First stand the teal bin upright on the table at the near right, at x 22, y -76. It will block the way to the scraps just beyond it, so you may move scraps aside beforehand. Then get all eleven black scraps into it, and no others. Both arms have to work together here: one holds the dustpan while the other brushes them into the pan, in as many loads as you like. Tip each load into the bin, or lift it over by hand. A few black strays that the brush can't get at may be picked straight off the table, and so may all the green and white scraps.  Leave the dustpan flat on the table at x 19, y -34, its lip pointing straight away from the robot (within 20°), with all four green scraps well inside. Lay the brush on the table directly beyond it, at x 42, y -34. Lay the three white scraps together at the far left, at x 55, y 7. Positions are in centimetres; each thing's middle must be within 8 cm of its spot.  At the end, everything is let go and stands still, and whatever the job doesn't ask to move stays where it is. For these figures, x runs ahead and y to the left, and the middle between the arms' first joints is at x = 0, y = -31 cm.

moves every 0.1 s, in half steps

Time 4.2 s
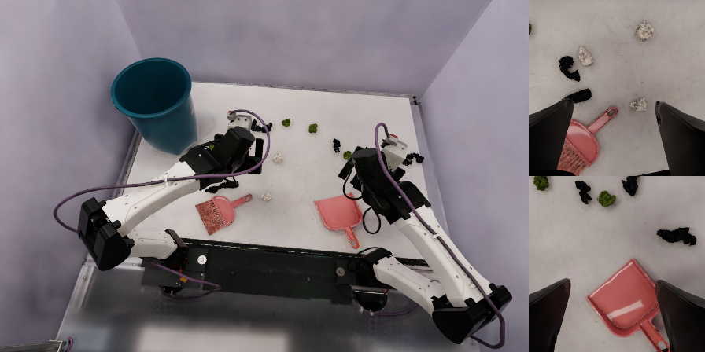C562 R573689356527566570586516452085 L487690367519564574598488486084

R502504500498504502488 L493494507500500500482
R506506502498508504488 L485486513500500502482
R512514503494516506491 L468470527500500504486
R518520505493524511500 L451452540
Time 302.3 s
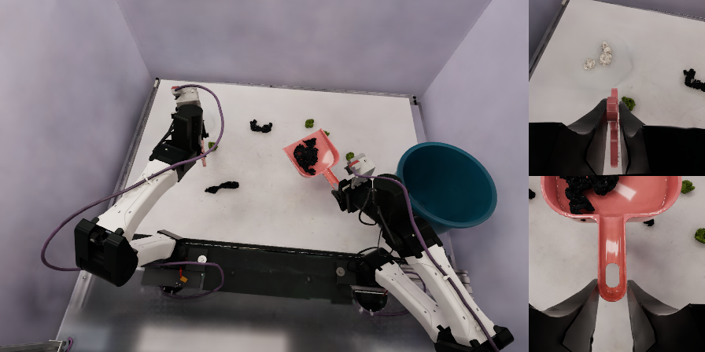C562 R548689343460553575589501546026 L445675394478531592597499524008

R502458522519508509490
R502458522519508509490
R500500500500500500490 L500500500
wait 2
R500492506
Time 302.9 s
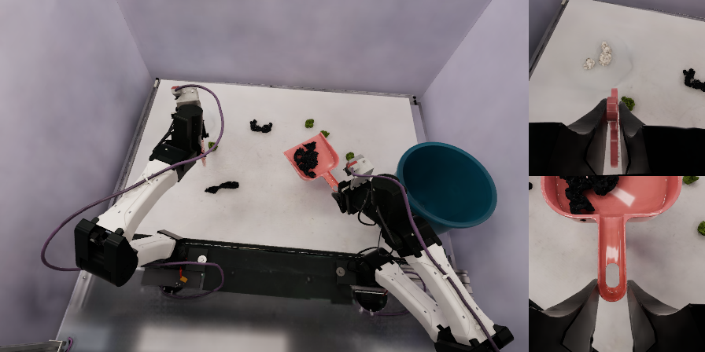C562 R549692342461557573589501546026 L446675394478531593597499524008

R499482510508502503490
R499484508508502503490
R498492504504500502490
R500498502502500500490
R500496502
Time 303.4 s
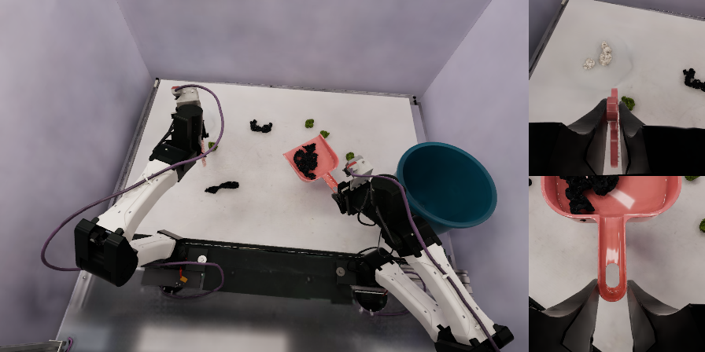C562 R549693341461558572589501546026 L446675394478531592597499524008

R500492504
R498488506
R499486508506502504490
R499486510506502504490
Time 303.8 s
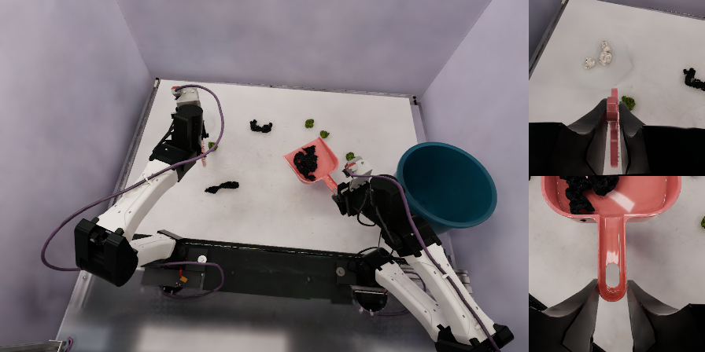C562 R549694341462559571588501547026 L446675394478531592597499524008

R497484510506502504490
R497484510506502504490
R497484510506502504490
R499482510508502503490
R499480510508502505490
R499480510508502505490
R499480510508502505490
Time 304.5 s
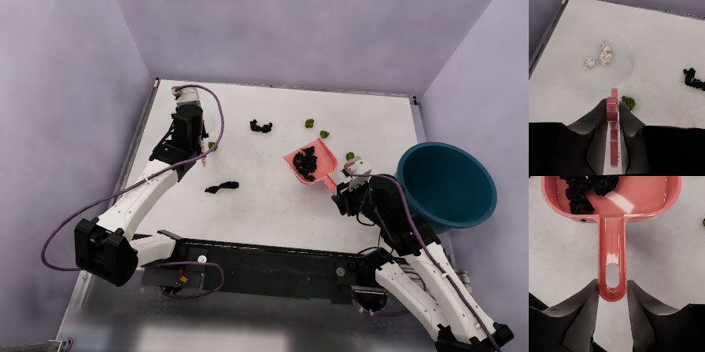C562 R549694341462560570588502547026 L446675394478531592597499524008

R499480510508502505490
R499480510508502503490
R499480510508502503490
R499480510508502503490
R501480510508502503490
R501480510508502503490
R499472512512504505490
R497462516517504509490
R498434524527506514490
R497408532538508519490
R495384541546510524490
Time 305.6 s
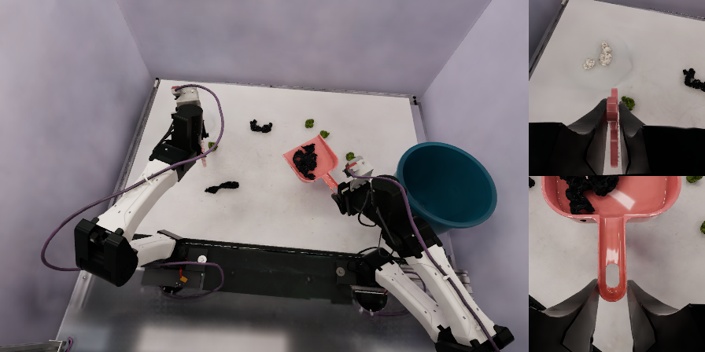C562 R548691341460555573588501547026 L446675394478531592597499524008

R496366544552510528490
R497370542548510526490
R499380536542510525490
R500402528532510520490
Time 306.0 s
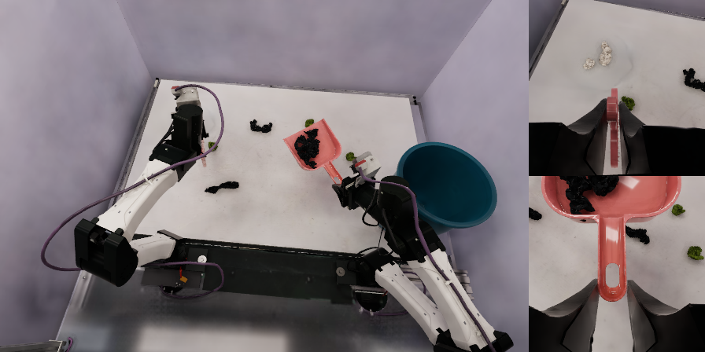C562 R547682345458542580589501546026 L446675394478531592597499524008

R502422520525508514490
R505452512513508509490
R509476507504508504490
R520478500496512500490
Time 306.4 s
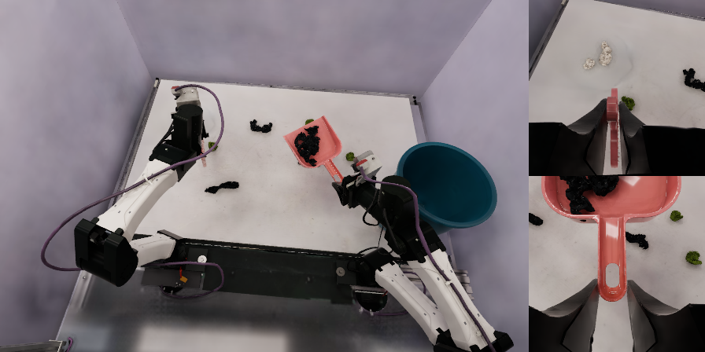C562 R547681346457541581589501546026 L446675394478531592597499524008

R532478493488516497490
R547442488490522497490
R561404485494528498490
R569372480500532502490
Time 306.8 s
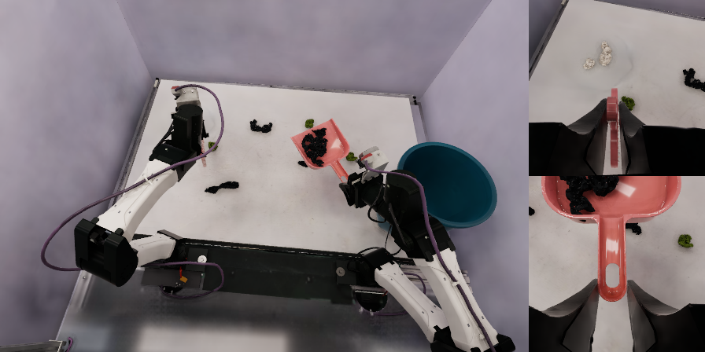C562 R553676344465549580592501540026 L446675394478531592597499524008

R572364474500534502490
R576380472496536500490
R580400470492538501490
R586430473490544501490
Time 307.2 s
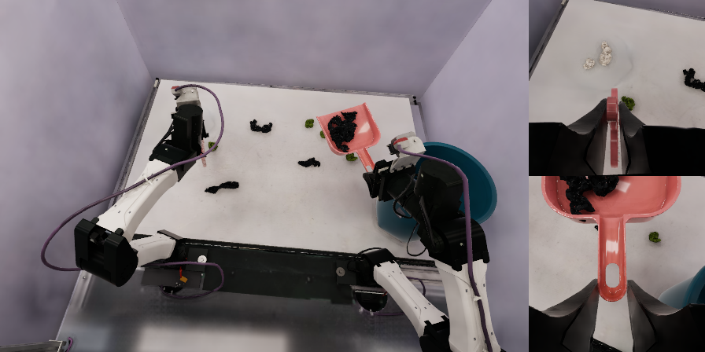C562 R565657342479549585597501524026 L446675394478531592597499524008

R588450471488548501490
R586466471490548501490
R586470473490550501490
R584470473492552501490
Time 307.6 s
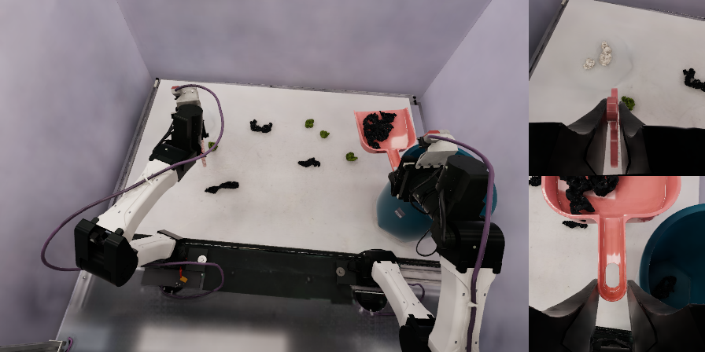C562 R580654339502556583600501497026 L446675394478531592597499524008

R580466472492550501490
R574462470492550503490
R576460468492552503490
R558464469495548510490
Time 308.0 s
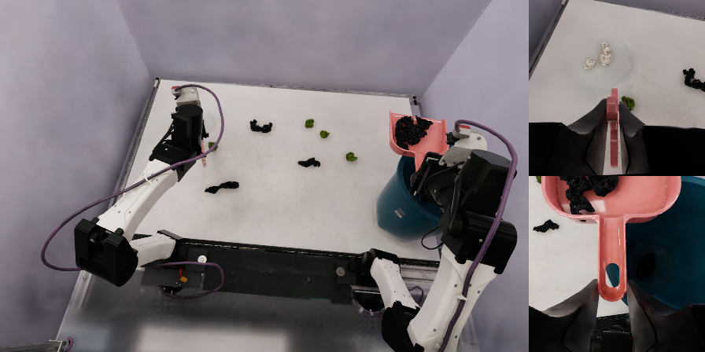C562 R593651335522561576596501472026 L446675394478531592597499524008

R544470472497546516490
R522478480504540528490
R503482486511538535490
R491484493515536543490
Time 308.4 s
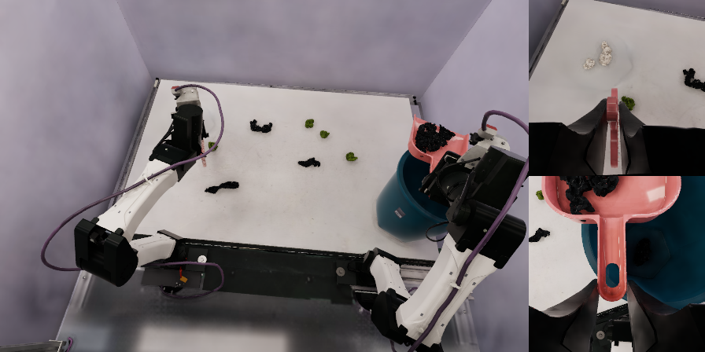C562 R598651332529567569588510453026 L446675394478531592597499524008

R482482497520534545490
R480478502522534548490
R482478503524536548490
R482478503524536548490
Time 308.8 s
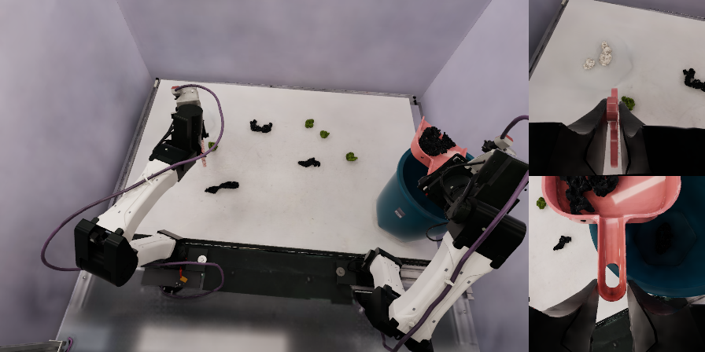C562 R597651332526569568577528442026 L446675394478531592597499524008

R482478505524534548490
R483478507526534548490
R483476509526534546490
R483476511526534546490
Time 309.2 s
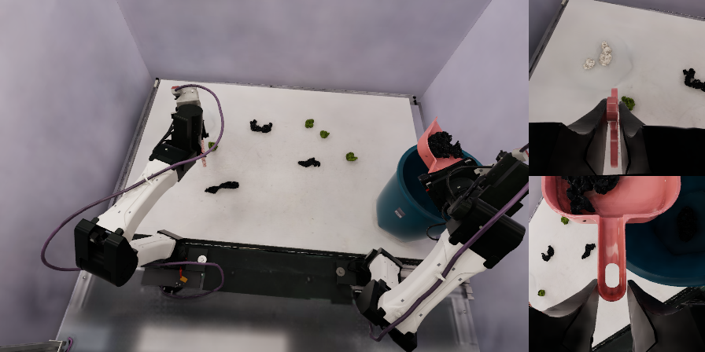C562 R596649333522568570555550434026 L446675394478531592597499524008

R485478511526534548490
R491482511524536548490
R493484513524536550490
R489484513524532548490
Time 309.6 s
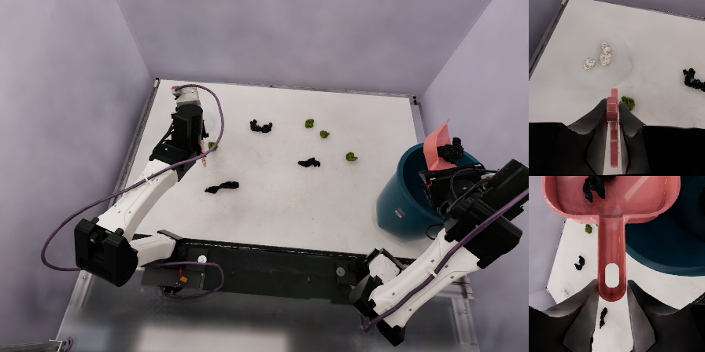C562 R596648334520566572531566431026 L446675394478531592597499524008

R491482513524532548490
R495478512526534548490
R499478512526534546490
R501478514528534546490
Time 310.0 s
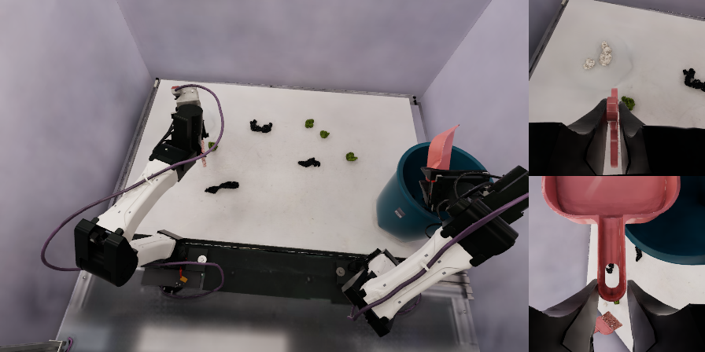C562 R596646335519564575508575434026 L446675394478531592597499524008

R505476514528532546490
R507474515530532546490
R511470515530532544490
R509472515532532544490
